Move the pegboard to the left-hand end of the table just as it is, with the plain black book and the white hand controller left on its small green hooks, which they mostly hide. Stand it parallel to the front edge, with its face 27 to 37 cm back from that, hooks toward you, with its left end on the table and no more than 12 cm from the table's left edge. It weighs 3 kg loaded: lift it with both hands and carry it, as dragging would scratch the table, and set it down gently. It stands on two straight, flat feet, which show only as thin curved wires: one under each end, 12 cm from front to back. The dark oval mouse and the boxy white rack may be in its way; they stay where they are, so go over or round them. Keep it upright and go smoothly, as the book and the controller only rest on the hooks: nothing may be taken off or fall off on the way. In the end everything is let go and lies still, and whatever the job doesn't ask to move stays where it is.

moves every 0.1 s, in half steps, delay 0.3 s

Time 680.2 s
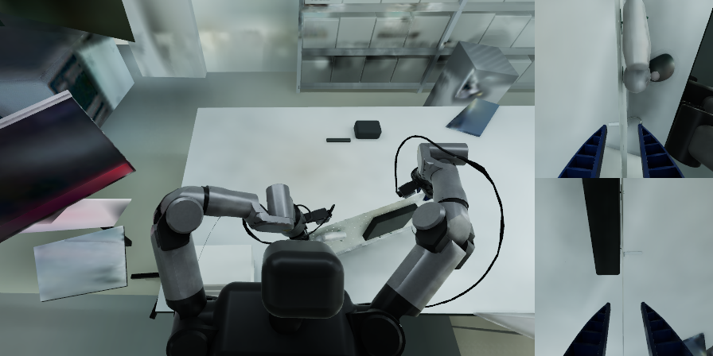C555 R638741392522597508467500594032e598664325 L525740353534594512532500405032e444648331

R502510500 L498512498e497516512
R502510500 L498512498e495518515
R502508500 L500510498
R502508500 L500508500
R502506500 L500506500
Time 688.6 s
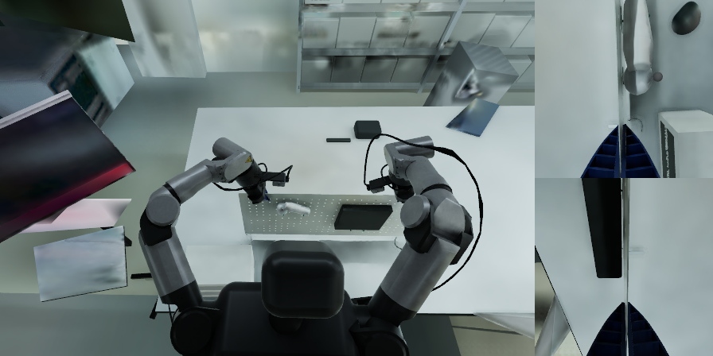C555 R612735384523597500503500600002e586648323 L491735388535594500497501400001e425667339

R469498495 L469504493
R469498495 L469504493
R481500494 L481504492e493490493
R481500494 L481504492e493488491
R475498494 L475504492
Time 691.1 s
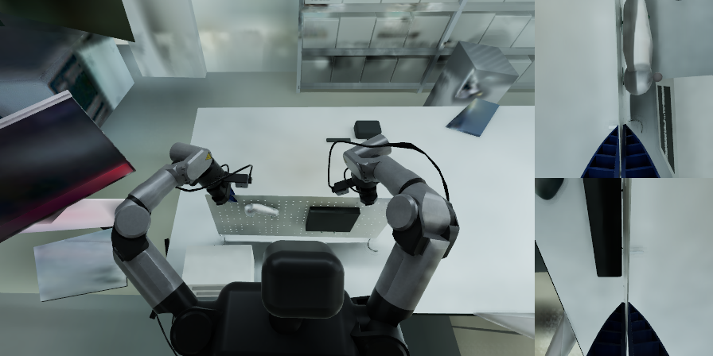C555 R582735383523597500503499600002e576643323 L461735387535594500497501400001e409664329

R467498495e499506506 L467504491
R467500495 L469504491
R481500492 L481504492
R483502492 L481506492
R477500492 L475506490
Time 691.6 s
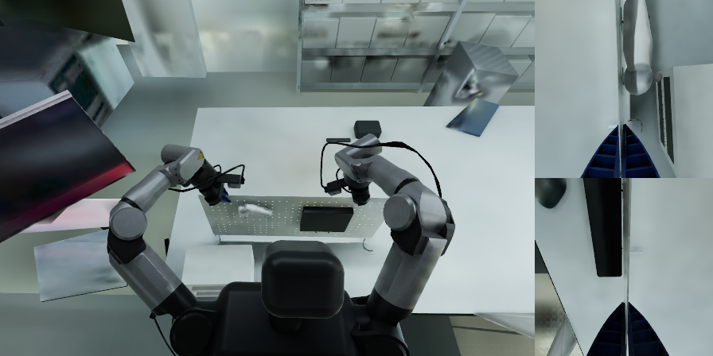C555 R576735383523597500503499600002e574643324 L455735387535594500497501400001e407664327

R469500493 L469504491
R469498493 L469504491
R483498494 L481506492
R483498494e501506506 L481506492e499490494
R477498494e499508508 L477506490e499490492
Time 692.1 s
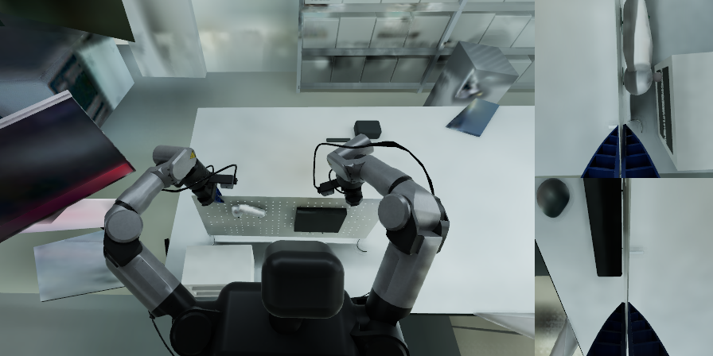C555 R570735382523597500503499600002e572643325 L449735386535594500497501400001e405664325

R471500495 L471502491
R471498495 L469504491
R483498494 L481504492
R483500494 L483506490
R477498494 L477506490
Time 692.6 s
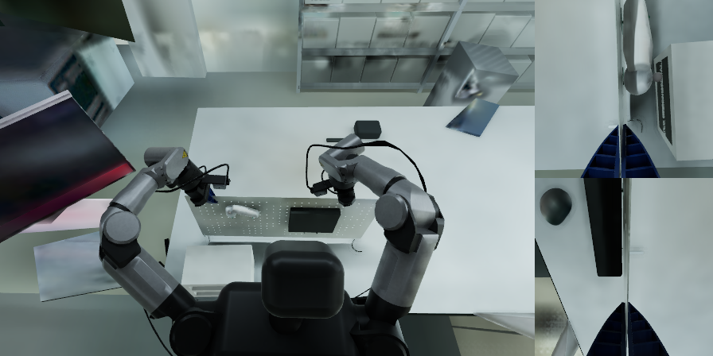C555 R564735382523597500502499600002e569644326 L443735386535594500497501400001e403663323

R471498495 L469506491
R471500495e493508509 L469504491
R483500494e501508508 L483506490
R483502494 L483508490e502490496
R479500494 L479508490e502490496
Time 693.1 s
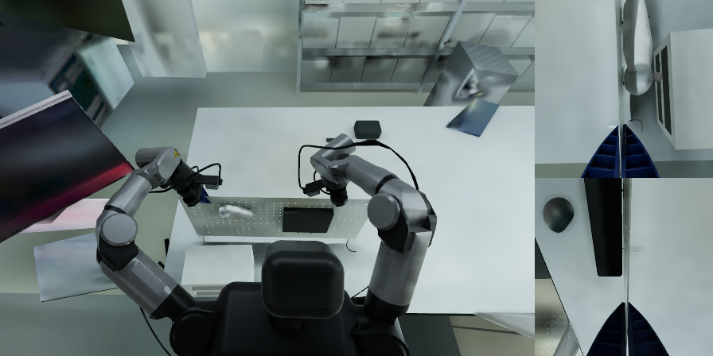C555 R558735382523597500502499600002e566645327 L437735386535594500497501400001e402664322

R475500494 L473504491
R477500494 L477504490498498502500
R483500494 L481506490
R487506493 L485510491
R487510493 L487514493
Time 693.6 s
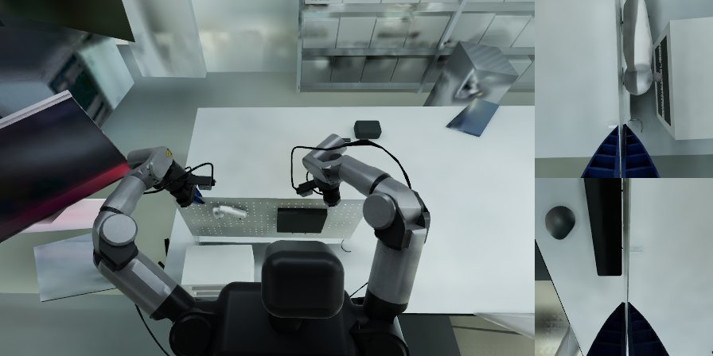C555 R552735382523597500502499600002e564646329 L431735385535594500498501400001e401663321

R489512493e503512510 L487516491
R491510493e505512510 L489514493
R491508493 L491512493
R493506493 L491512493
R493506493 L491512493e508494503
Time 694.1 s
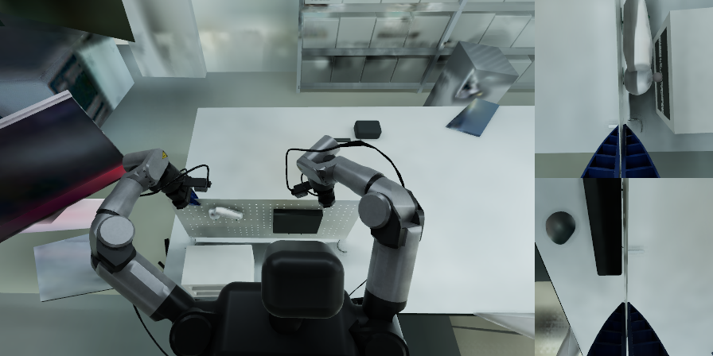C555 R549737383523597500502499600002e562647330 L428737385535594501498501400001e400664320

R493506493 L493512493e509492505
R497506492 L495508494
R501506494 L499508494
R503506494 L501510494
R503508494e511510507 L501514494
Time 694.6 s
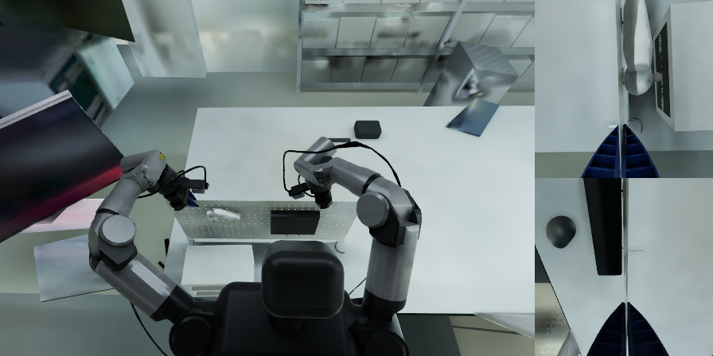C555 R546739383523597500502499600002e561649331 L426739385535594501498501400001e400664320

R503510492e511512507 L501514494
R503508490 L503512492
R505510489 L503514492
R505512489 L503514492
R503516490 L501514492
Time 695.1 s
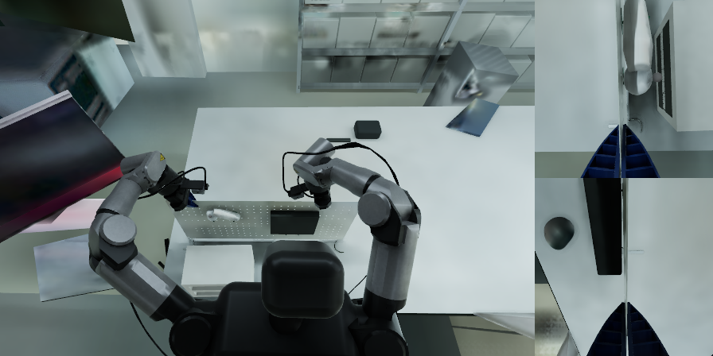C555 R546740383523597501502499600002e562650332 L426740385535594501498502400001e400664320

R505518489 L503514492
R505516487 L503512492
R507514487 L503508494e511494507
R507514487 L503508492e511494507
R505514487 L503508492
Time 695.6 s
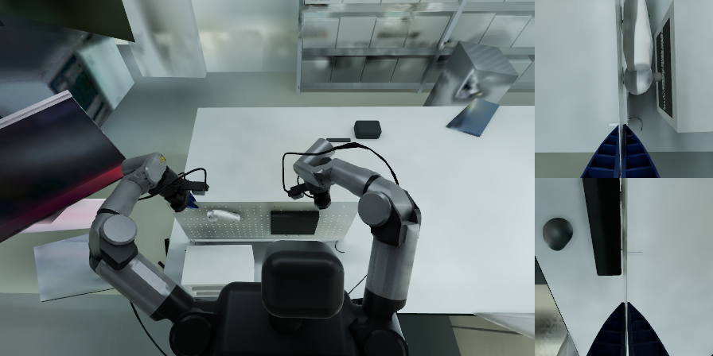C555 R546741384523597502502498600002e562650332 L425742385535594501499502400002e400664320

R505514487 L503508492
R507514487 L503508492
R507514485 L503508492
R507514485 L503508492
R507514487 L503508492
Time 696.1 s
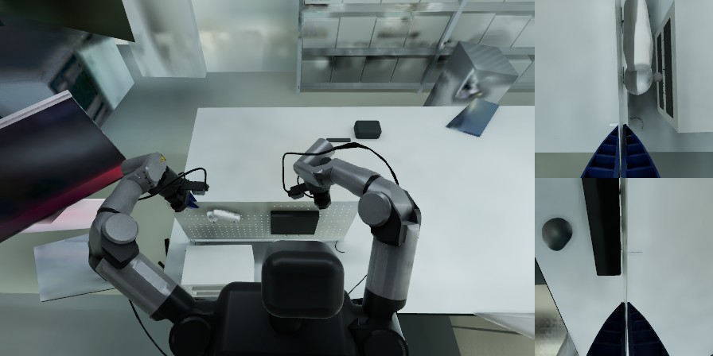C555 R546741384523597502502498600002e562650332 L425742385535594501499502400002e401663321

R505514487 L503508492
R505514485 L503508492
R507514485 L503508492
R507514487 L503508492
R507514487 L503508492
R505510487496500498540 L503504492496502500540
R505506487496500498540 L503500492496502500540
R508494483494500497540 L499492490496502500540
R506484483494500497530 L495482492496500502529
R505480485496502498517 L495476494496500502516
R505480487496502498507 L495478494496500502505
R507482487 L495482492
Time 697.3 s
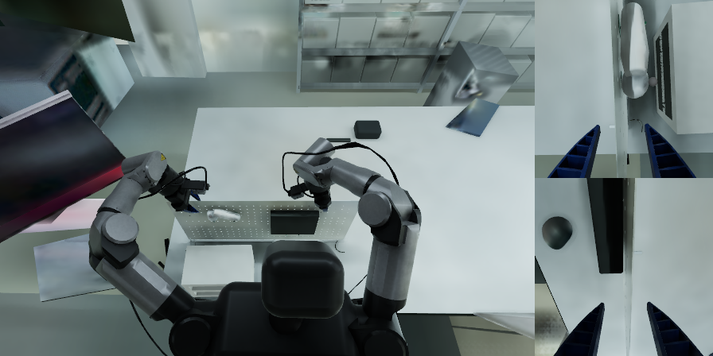C555 R546738384523597502501498600054e562649331 L427739385536593501498501400056e401663321

R504482484 L497480490
R504480480 L495478488
R504480482 L495478486
R506480481 L493480487
R506482481 L493480487e510480495
